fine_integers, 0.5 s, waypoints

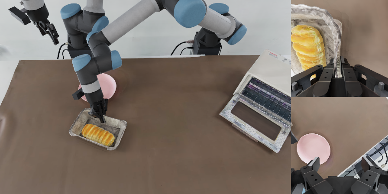R 329 -419 309, -1 0 -100, -68 -74 0, 85. L 588 -209 50, 47 21 -86, -84 39 -37, 7. Camera 1055 -31 905, -57 2 -82, 3 100 1
32882,-41939,30926,-29261,11415,153,8489,58816,-20881,4994,-14847,21405,-1317,725

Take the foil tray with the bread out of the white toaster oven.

32876,-41937,30916,-29262,11414,157,8489,58828,-20963,4548,-14834,21399,-1310,710
